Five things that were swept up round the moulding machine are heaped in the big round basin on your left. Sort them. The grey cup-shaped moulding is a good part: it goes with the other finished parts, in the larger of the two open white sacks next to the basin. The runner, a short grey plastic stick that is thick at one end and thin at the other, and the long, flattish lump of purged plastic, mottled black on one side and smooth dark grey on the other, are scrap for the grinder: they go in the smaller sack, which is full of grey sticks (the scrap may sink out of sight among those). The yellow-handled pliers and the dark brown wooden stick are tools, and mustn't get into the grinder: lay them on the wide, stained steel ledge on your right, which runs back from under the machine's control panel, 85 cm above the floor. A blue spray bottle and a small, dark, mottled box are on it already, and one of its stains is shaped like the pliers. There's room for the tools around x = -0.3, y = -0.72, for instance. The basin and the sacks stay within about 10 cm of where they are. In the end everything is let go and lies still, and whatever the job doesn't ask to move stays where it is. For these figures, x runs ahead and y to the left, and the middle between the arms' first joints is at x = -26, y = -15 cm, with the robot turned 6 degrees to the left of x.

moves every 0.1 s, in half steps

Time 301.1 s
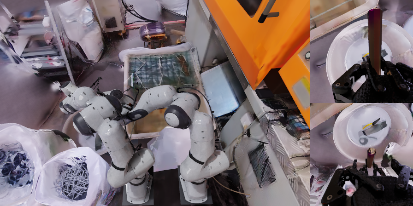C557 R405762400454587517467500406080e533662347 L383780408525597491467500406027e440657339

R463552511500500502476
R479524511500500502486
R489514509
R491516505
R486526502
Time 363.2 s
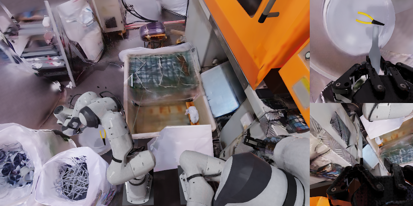C557 R591642296520589542409501541056e542682226 L344812387500600500560500420026e434677355

L514390446500524500490
L514390446500522500490
L516390446500522500490
L516392448500524500490
L516392448500524500490
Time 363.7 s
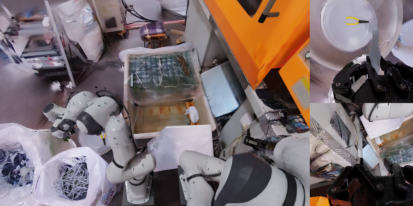C557 R591642296520589542409501541056e542682226 L348782373500600500537500407026e443655337

L514390446498522500490
L516390446498522500490
L516392446500522500490
L515394442502522500490
L518400433500524500490
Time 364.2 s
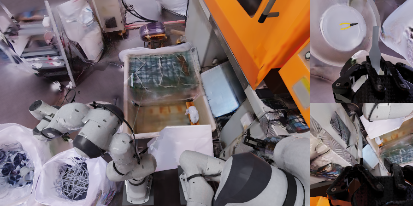C557 R591642296520589542409501541056e542682226 L352755359500600500516500401026e451642310

L522402429500524500490
L525412422500524500490
L526418414500524500490
L527430406500524500490
L529434404500522500490
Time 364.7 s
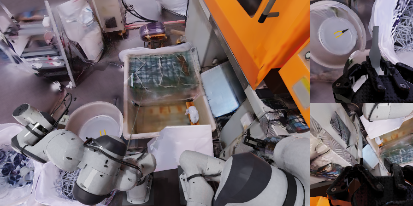C557 R591642296520589542409501541056e542682226 L359733338500600500492500400026e459641277

L526454416500518500490
L522466429500516500490
L521474437500514500490
L513480454500508498490
L516478452500508498490
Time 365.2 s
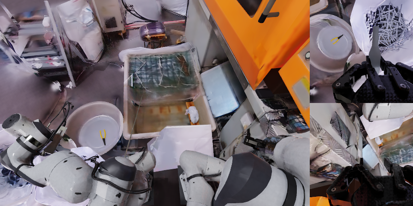C557 R591642296520589542409501541056e542682226 L364725322500600500478500402026e468645261

L516480446500512500490
L520470433502514500490
L518478447502510500490
L516482452500510498490
L516480450498512500490
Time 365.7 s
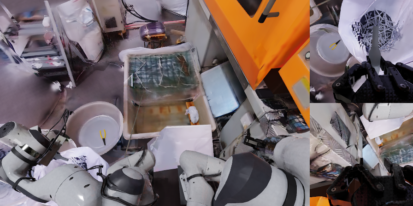C557 R591642296520589542409501541056e542682226 L368720309500600499467499406026e475650253

L520472433502512500490
L518478445504508500490
L514486462500508498490
L509488471498508498490
L510484467500506498490
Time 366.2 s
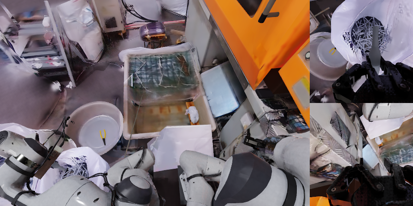C557 R591642296520589542409501541056e542682226 L372715298500600499458499409026e480654248

L510488467502504500490
L507492475502504500490
L506494483
L506494483500502498490
L506494483
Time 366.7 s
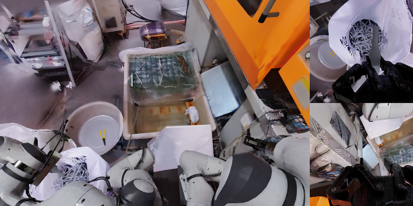C557 R591642296520589542409501541056e542682226 L374713293500600499455499411026e483656246

L504494483502502500490
L504494483502504500490
L504496485
L503498492
hold
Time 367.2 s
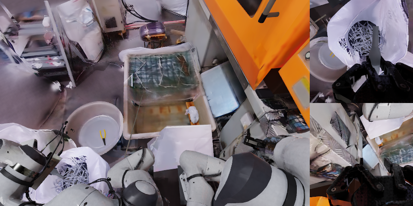C557 R591642296520589542409501541056e542682226 L374712291499600500453499412026e485657245

hold
hold
hold
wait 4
L498502504e501496506
L496510515500502502490e507486521
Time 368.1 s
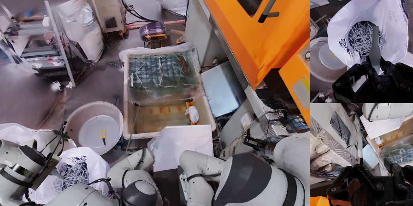C557 R591642296520589542409501541056e542682226 L374712291500600500453500412026e485656247

L489522526499504506490e513470545
L484540534497504506490e521456570
L480560537497506506490e517450589
L476582535497506504490e504448598
L477604527497504504490e493452606
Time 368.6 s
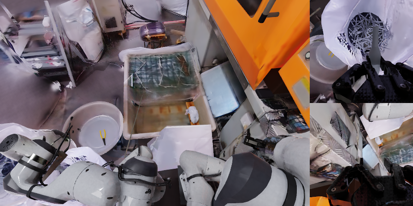C557 R591642296520589542409501541056e542682226 L370726299495600498449496414026e486646264

L480624515e477456608
L486638500502500500490e460464602
L498646484502500498490e444472589
L509644473502498496490e435480576
L520636469503494496490e431488561
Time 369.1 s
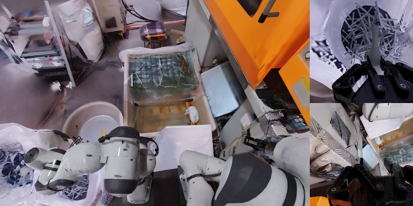C557 R591642296520589542409501541056e542682226 L369763296498600498450497414026e474638286

L528620466504492498490e433496544
L530598468502494498490e445500529
L527570477502496498490e458502517
L515540488e473502509
L505514495e492500503
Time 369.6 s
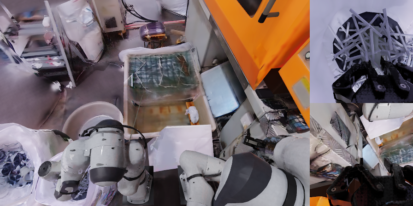C557 R591642296520589542409501541056e542682226 L376782290500600500453500412026e462638293

hold
hold
hold
hold
L502500500500498500530
L500500500500498500530
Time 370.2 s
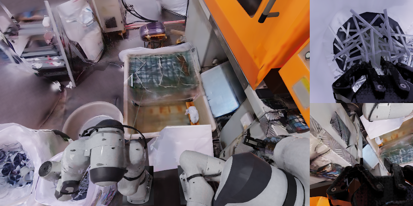C557 R591642296520589542409501541056e542682226 L376782290500600500454500411031e462638293

L500500500500500500529
L500500500500500500520
L500500500500500500510
hold
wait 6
L502456500
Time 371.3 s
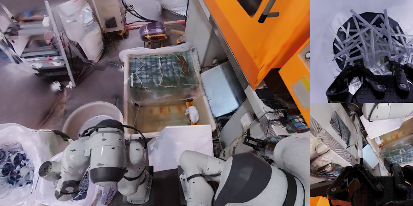C557 R591642296520589542409501541056e542682226 L376782290500600500454500411056e462638293

L504412500
L508382499
L512390497
L506402499
L504398502
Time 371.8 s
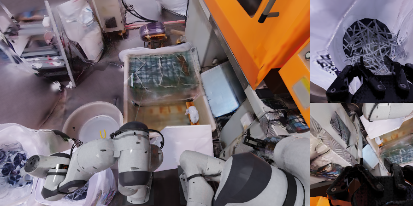C557 R591642296520589542409501541056e542682226 L377754291500600501454500411056e486639290

L506398515
L506402530498496500500
L499416557500494500500
L497426573500492498500
L495452575500492498500
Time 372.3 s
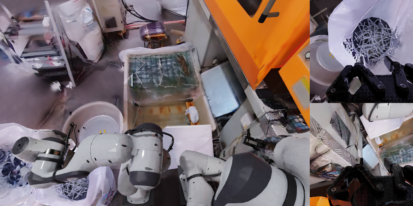C557 R591642296520589542409501541056e542682226 L377731303499600500458500409056e495642290

L492470567500492498500
L493482557502494500500
L494488537
L498488531500496500500
L498492531
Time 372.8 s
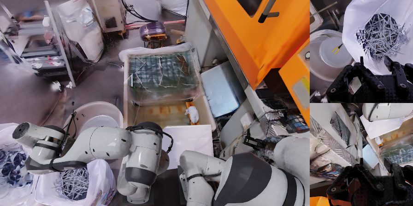C557 R591642296520589542409501541056e542682226 L376727314499600500462500407056e493641291

L496490535
L495492527500498498500
L496494519
L496494519
L498496516500498500500
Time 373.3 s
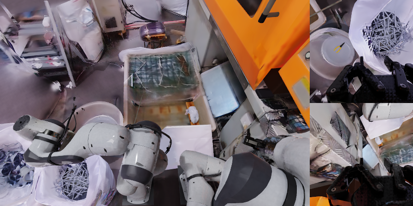C557 R591642296520589542409501541056e542682226 L376725320500600500463500407056e491640292

L498496514
L498496514
L498496516500498500500
L499498508
hold
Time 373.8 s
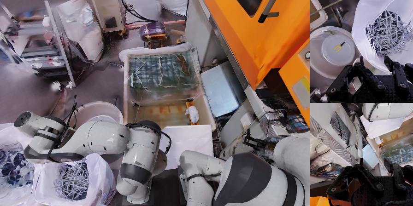C557 R591642296520589542409501541056e542682226 L375724323499600500465499406056e490640293

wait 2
L495502505e492498499
L486508516502504498500e478494501
L472518534504508498500e456490503
L456530550506514499500e436488508
L447540563506516499500e421488514
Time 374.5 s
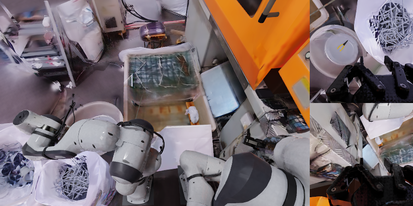C557 R591642296520589542409501541056e542682226 L369729331501600502458502409056e481639294

L443550577506518497500e406492521
L437564592508522497500e393496529
L434580603508522497500e382506540
L439598608506522499500e379516553
L443610616504524500500e381530565
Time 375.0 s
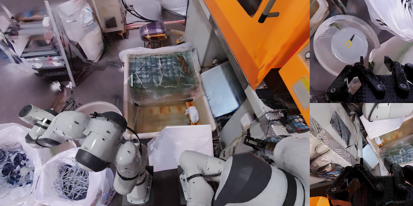C557 R591642296520589542409501541056e542682226 L354750356504600507441508420056e453641305

L452626623504526500500e382544575
L462642621504526500500e388558586
L476654618502526500500e401572595
L489664612500524502500e413584599
L500670603500524502500e430596601
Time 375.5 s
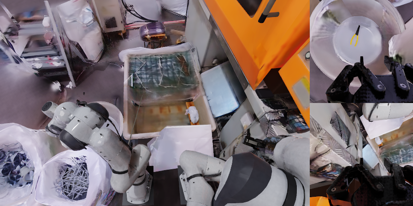C557 R591642296520589542409501541056e542682226 L349790387506600507423509436056e428658327

L513674591498526504500e445604599
L523672578497524504500e461608593
L532664567497522504500e474610586
L538656550497522504500e487608576
L539642536497522506500e498602567
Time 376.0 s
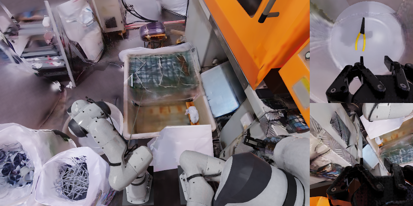C557 R591642296520589542409501541056e542682226 L359834403504600503411505455056e419685349

L537626526497520506500e505592556
L534606518497516504500e509580545
L527584511497512504500e510566533
L519560506498510504500e509546521
L510532503500506502500e505526511
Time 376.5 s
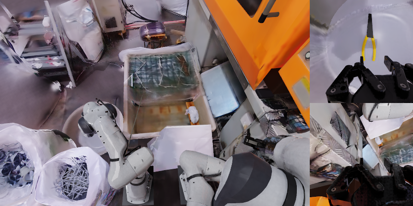C557 R591642296520589542409501541056e542682226 L368857407501600500406501466056e421703359

L502510500e502508504
hold
hold
hold
hold
L498530502500502500516
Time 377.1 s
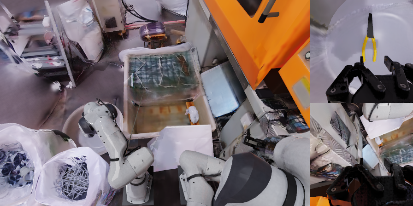C557 R591642296520589542409501541056e542682226 L368858407501600500406501466058e421705359

L498560504500502502516
L497576506500500502512
L497548506
L497528506
L496526502
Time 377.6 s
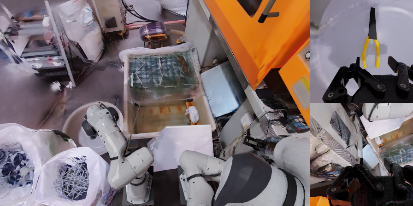C557 R591642296520589542409501541056e542682226 L367870407500600500406500467072e420715360

L498538500
L498534500
L498520504
L498514502
L498516502
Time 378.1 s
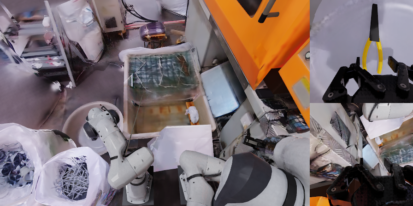C557 R591642296520589542409501541056e542682226 L367877407500600500406500467072e420722360

L498518500
L498516502
L500516502
L500510502
L498504500
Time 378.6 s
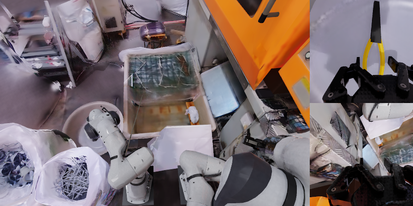C557 R591642296520589542409501541056e542682226 L367881407500600500406500467072e420726360

hold
hold
hold
hold
L500500500500500500460
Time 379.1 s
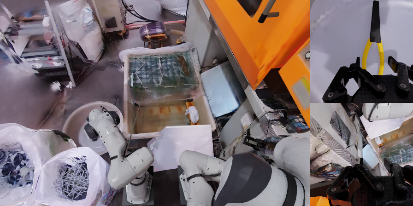C557 R591642296520589542409501541056e542682226 L367880407500600500406500467070e420726360

L500500500500500500460
L500500500500500500460
L504504498500500500460
L504506498500500500460
L504506498500500500460
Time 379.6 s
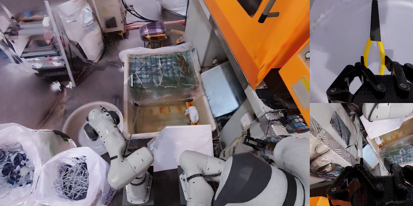C557 R591642296520589542409501541056e542682226 L367880408500600500406500467054e420724360

L504506498500500500460
L504506498
L504506498
L504506500
L504506498
L505460495
L509412493
L509372495500498500490
L511368493498494498490
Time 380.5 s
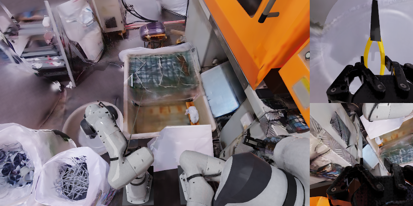C557 R591642296520589542409501541056e542682226 L368862407500600500406500465054e421708359

L515386490496488497490
L515390494496482497490
L518382500493476495490
L518382500493472495490
L520388500491468493490
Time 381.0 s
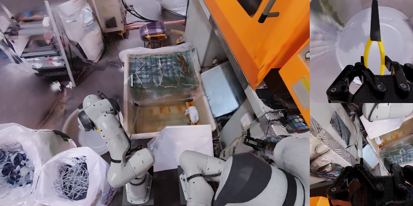C557 R591642296520589542409501541056e542682226 L372833407505600496415502447054e429684357

L520394500491464493490
L520394502491464491490
L523394503493464493490
L522394501493464491490
L522394501493464491490
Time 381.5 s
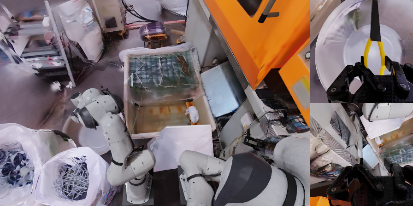C557 R591642296520589542409501541056e542682226 L377807407515599492438503421054e438668351

L521394504493464491490
L521394506491466493490
L523394505491466493490
L523394505491464493490
L512436501495480495490
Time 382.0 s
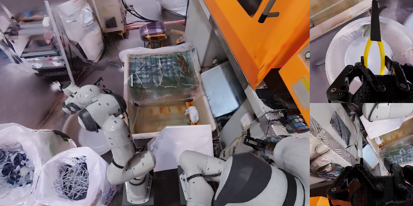C557 R591642296520589542409501541056e542682226 L382781408524597491466500406054e444659344

L504478500
L500510502
L500502504
L500490504
L502492502
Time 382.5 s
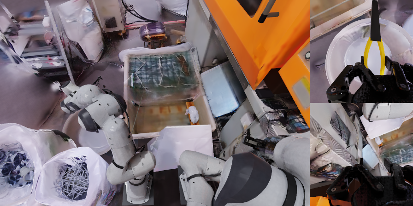C557 R591642296520589542409501541056e542682226 L382780408524597491466499406054e444658343

hold
hold
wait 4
R501496506e500496502
R505490526500500498500e505486505
R511480555497498494500e510470515
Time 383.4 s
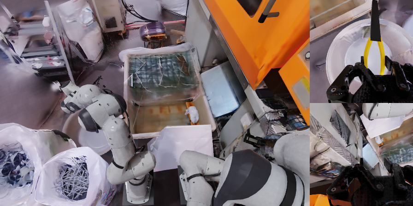C557 R591641298521588542409502541056e543682227 L383780408524597491466500406054e444658343

R515472589495496489500e517452524
R516468615492494485500e524440531
R513468639492492483500e527432541
R504472665492490481500e531426553
R492480688491484477500e534422564
